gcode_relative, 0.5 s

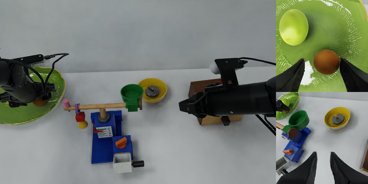R 363 -93 122, 49 59 -64, 49 -80 -35, 22. L 480 329 39, 46 11 -88, 24 -97 1, 59. Camera 8 25 540, 69 0 -72, -3 -100 -3

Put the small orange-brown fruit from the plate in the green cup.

T1 G91 G1 X0.0 Y0.0 Z0.0 A0.0 B0.0 C0.0 S23.8
T2 G91 G1 X3.7 Y0.5 Z-8.6
